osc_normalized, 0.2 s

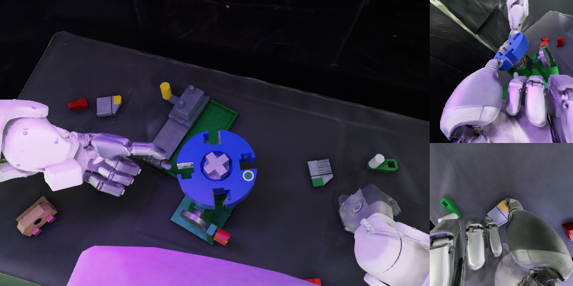R 413 -270 20, 19 -46 -87, -91 -40 2, 56, tips -51 -61 202, -49 -128 203, -21 -75 99, -2 -79 92, 15 -87 82. L 381 146 190, -4 -100 0, 1 0 -100, 44, tips -50 71 199, -49 125 200, -20 75 102, 0 77 96, 19 83 84. Camera 187 3 796, 38 9 -92, 24 -97 0

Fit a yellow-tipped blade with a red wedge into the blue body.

[0.000, 0.000, 0.000, 0.001, 0.000, 0.014, 0.74, 0.000, 0.000, 0.000, 0.000, 0.000, 0.000, 0.000, 0.000, 0.000, 0.000, 0.000, 0.000, 0.000, 0.000, 0.000, 0.000, 0.000, 0.000, 0.000, 0.000, 0.000, 0.04, 0.000, 0.000, 0.000, 0.000, 0.000, 0.000, 0.000, 0.000, 0.000, 0.000, 0.000, 0.000, 0.000, 0.000, 0.000]
